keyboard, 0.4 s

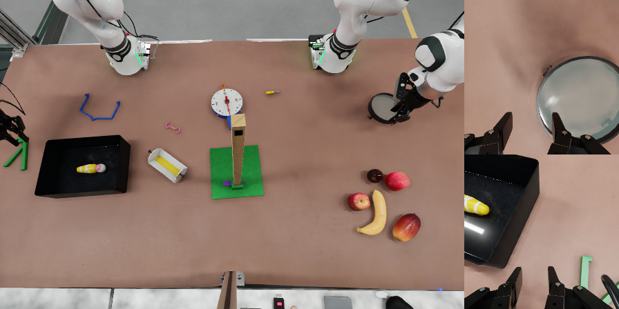R -876 810 350, 24 86 -46, -90 2 -43, 35. L 681 844 475, 0 100 0, 38 0 92, 51. Camera 939, -1 94 33, 100 2 0

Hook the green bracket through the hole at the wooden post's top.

R> a58 f46 w7 k1 e7 l1 L> x1
